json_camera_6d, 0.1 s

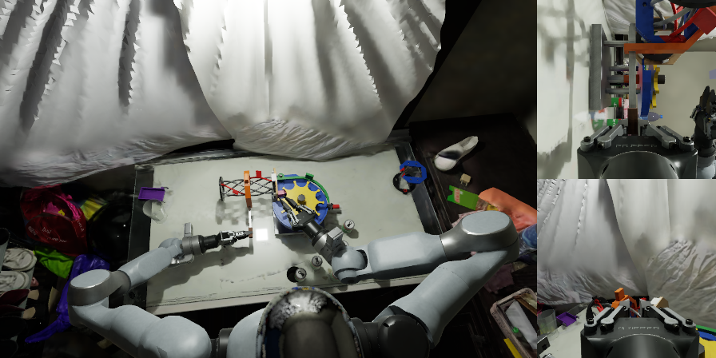R 48 66 1047, -60 -63 49, 80 -45 41, 15. L -69 202 1183, 97 -21 11, 0 -46 -89, 15. Camera 1230, 0 -46 -89
{"right": {"position": [0.048, 0.066, 1.047], "rotation": [0.035, -0.640, -0.768, 0.796, -0.447, 0.408], "gripper": 0.015}, "left": {"position": [-0.069, 0.202, 1.183], "rotation": [-0.235, -0.862, 0.450, -0.002, -0.462, -0.887], "gripper": 0.015}}

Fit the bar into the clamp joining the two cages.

{"right": {"position": [0.048, 0.066, 1.047], "rotation": [0.034, -0.639, -0.768, 0.795, -0.449, 0.409], "gripper": 0.015}, "left": {"position": [-0.069, 0.196, 1.187], "rotation": [-0.237, -0.863, 0.447, -0.001, -0.460, -0.888], "gripper": 0.000}}
